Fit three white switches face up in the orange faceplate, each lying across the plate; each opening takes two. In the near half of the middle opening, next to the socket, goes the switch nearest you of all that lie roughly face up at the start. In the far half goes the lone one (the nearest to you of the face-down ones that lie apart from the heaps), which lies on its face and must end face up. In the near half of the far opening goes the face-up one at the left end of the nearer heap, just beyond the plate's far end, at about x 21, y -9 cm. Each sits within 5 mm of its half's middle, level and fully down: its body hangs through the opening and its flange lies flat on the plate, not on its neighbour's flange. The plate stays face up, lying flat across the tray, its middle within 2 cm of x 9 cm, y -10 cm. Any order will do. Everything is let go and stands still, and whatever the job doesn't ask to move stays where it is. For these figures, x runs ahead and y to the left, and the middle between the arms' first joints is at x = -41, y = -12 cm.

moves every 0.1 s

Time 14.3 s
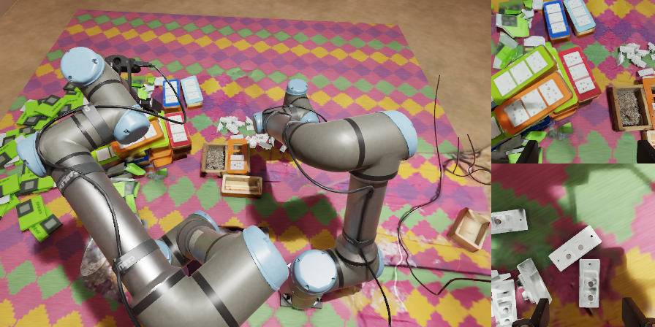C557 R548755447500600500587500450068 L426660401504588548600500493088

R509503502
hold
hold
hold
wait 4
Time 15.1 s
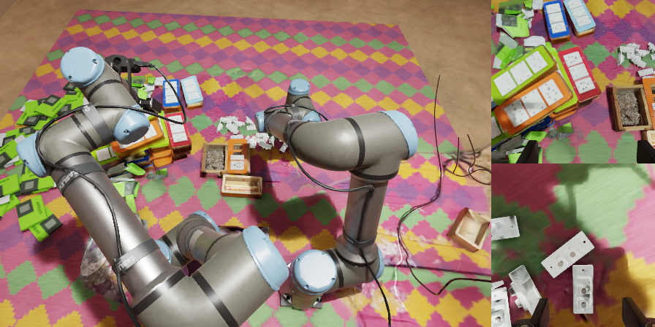C557 R549756447500600499586500450068 L426660401504588548600500493088

R500503500500500500466
R500505500500500500466
R500507500500500500468
R500507499500500500483
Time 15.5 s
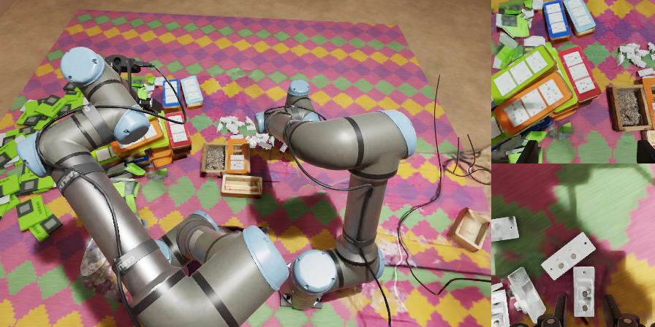C557 R549757447500600500586500450035 L426660401504588548600500493088

R500507499
R500505499
R500504499
R500504499
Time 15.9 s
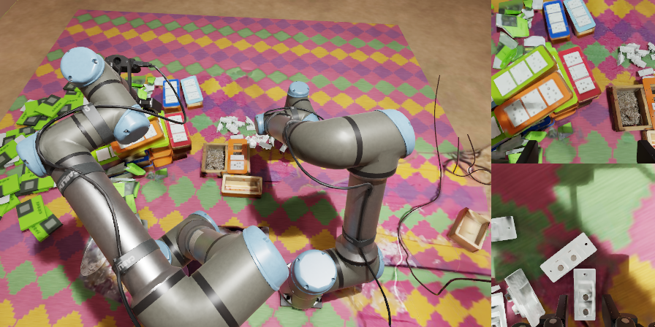C557 R549759447500600500586500450034 L426660401504588548600500493088

R500505499
R500504499
R500504499
R501503499
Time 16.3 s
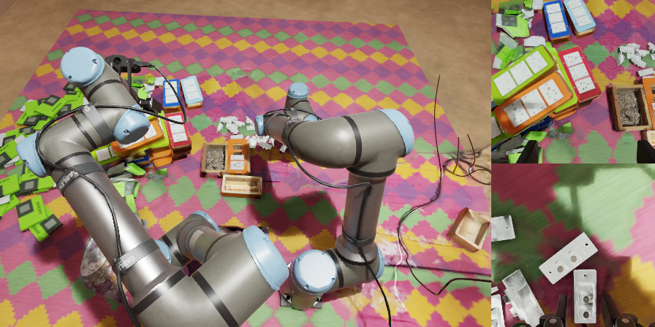C557 R549760447500600500586500450034 L426660401504588548600500493088

R501504499
R501503499
R500504499
R500503500
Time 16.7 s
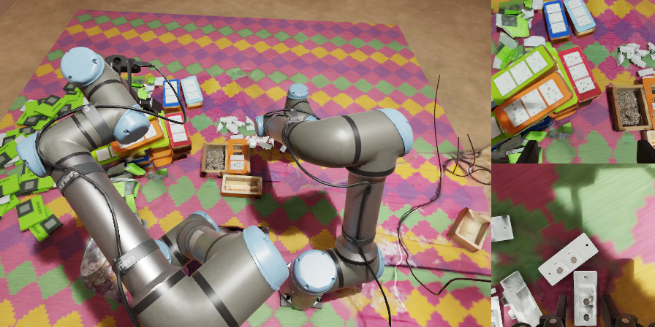C557 R549761447500600500586500450034 L426660401504588548600500493088

R501504499
R501503499
R501503500
R500503500
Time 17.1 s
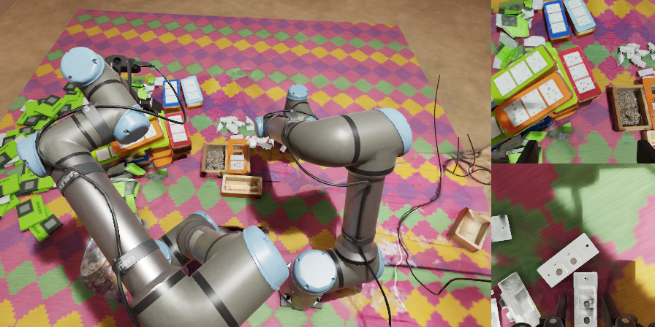C557 R549762447500600500586500450034 L426660401504588548600500493088

R500502499
R501501500
R501500499
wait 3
R500500500500500500466
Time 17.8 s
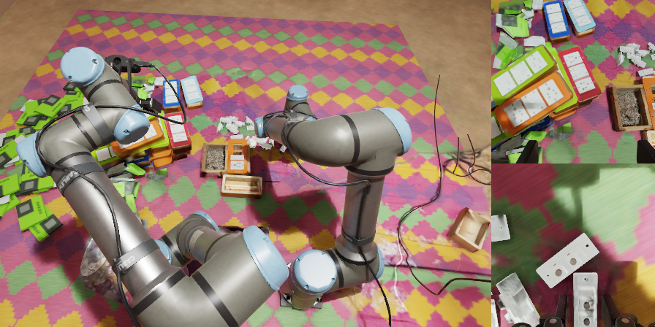C557 R549763447500600500586500450033 L426660401504588548600500493088

R500500500500500500466
R500500500500500500468
R500500500500500500483
R500500500500500500488
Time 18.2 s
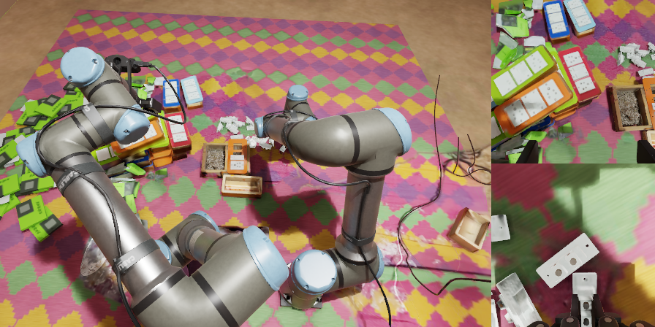C557 R549763447500600500586500450012 L426660401504588548600500493088

R500500500500500500488
R500494500500500500488
R500488500
R500488500
R499488498496502507490
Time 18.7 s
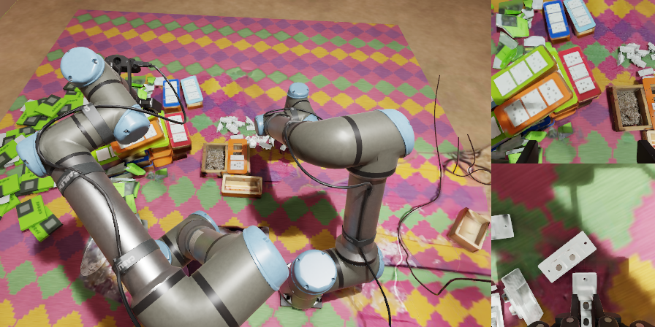C557 R549760446499600499586500450012 L426660401504588548600500493088

R499488494493503514490
R499490495494502513490
R499492494493501512490
R498490494492502514490
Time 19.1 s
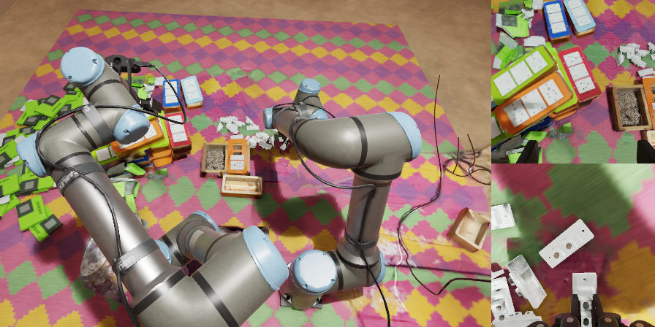C557 R549757444486599492585508447012 L426660401504588548600500493088

R499491495493502512490
R498492494493502513490
R498491493492502514490
R499491495493502512490
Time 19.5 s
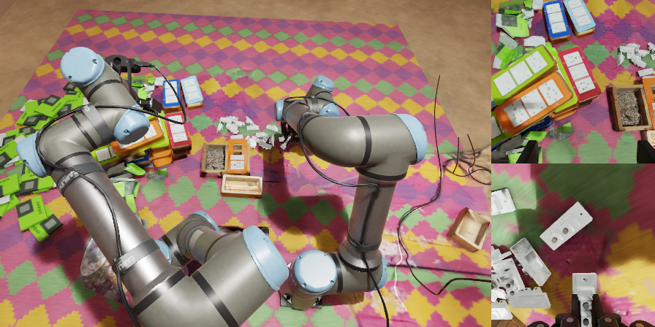C557 R548752442466592482580519443012 L426660401504588548600500493088

R499491495493502512490
R499490494492502514490
R499486492489503519490
R498486491488502519490
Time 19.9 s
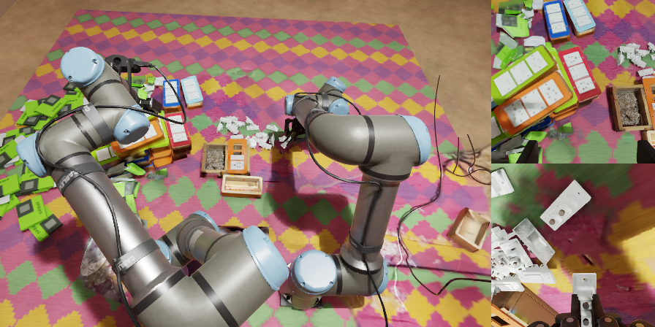C557 R548748439448582474574527438012 L426660401504588548600500493088

R499491495492501512490
R499496498497500505490
hold
hold
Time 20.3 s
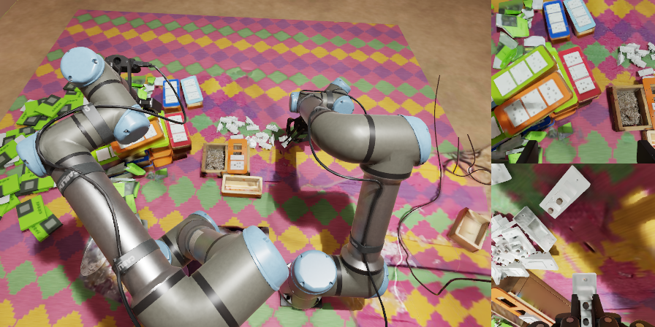C557 R548746438442576471571530437012 L426660401504588548600500493088

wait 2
R500501499
R500501493498499501490
R500501485495497503490
R500500476492495505490
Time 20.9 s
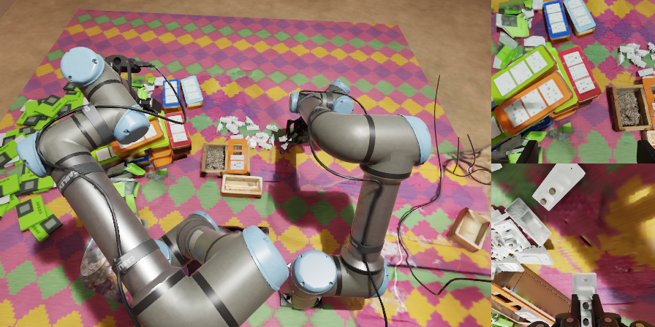C557 R547746434442574466572529437012 L426660401504588548600500493088

R501500470491494507490
R501499464489494509490
R501495460487494511490
R500491456486494513490
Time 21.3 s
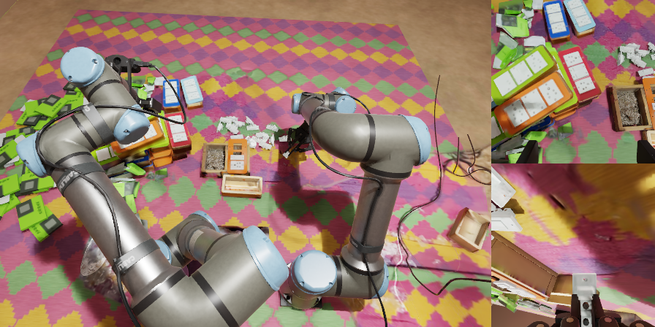C557 R547745421437561452574529439012 L426660401504588548600500493088

R500485455485494515490
R499481454485495516490
R499476456484496517490
R498470460484498518490
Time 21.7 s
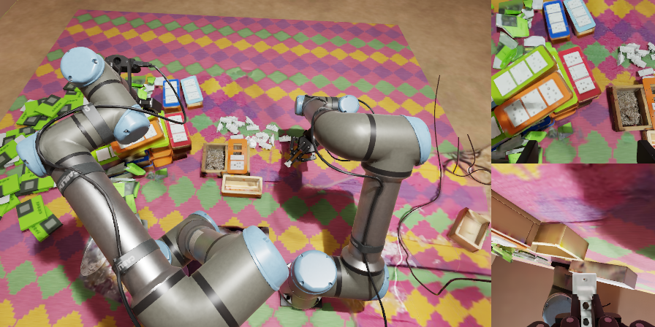C557 R546737405430537438572532438012 L426660401504588548600500493088

R498466464484500519490
R498462469484503519490
R498459475485505519490
R498458481485506519490
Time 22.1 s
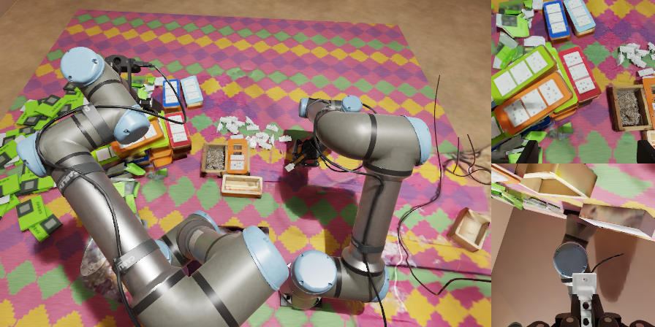C557 R545723394423506437561535429012 L426660401504588548600500493088

R499458487487507517490
R500460493487508516490
R500462498488509513490
R500466502489509512490
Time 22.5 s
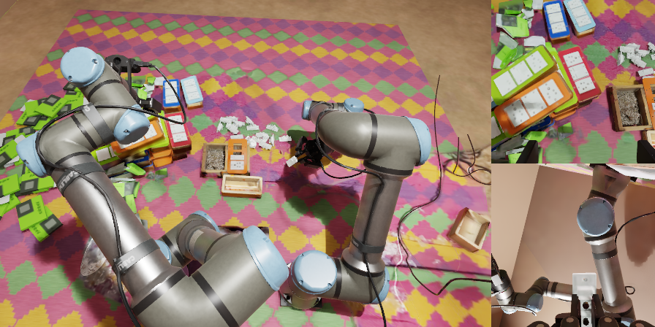C557 R545708391418481445547534418012 L426660401504588548600500493088

R501470504491509510490
R501475506492508509490
R501480507494507506490
R501486506495505504490
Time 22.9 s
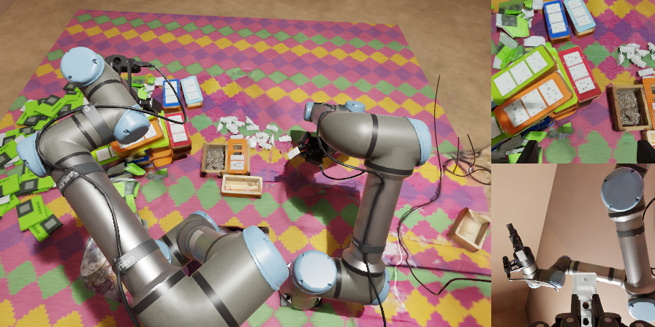C557 R545700392417469455536531412012 L426660401504588548600500493088

R502492504497503502490
R501497502
hold
hold
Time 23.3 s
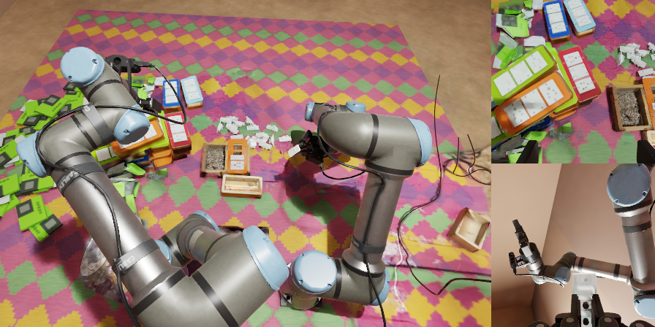C557 R545698393416466458534529410012 L426660401503588548600500493088

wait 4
L501501502
L503502507501500499500
L506505514503499498500
L510508522505498496500
L515511528506498494500
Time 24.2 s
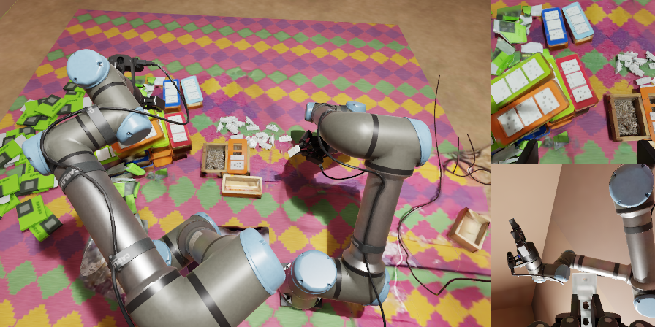C557 R545698393416466458533529410012 L428662406505586551600497495088

L520513534506498492500
L527516537507499491500
L535518539508498489500
L543520539508499488500
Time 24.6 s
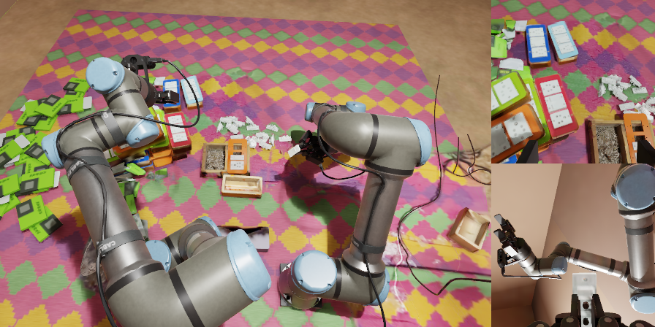C557 R545698393416466458533529410012 L438668420514579559599485496088

L550521537507499486500
L558523533507500484500
L566523527506501482500
L573524520506502481500
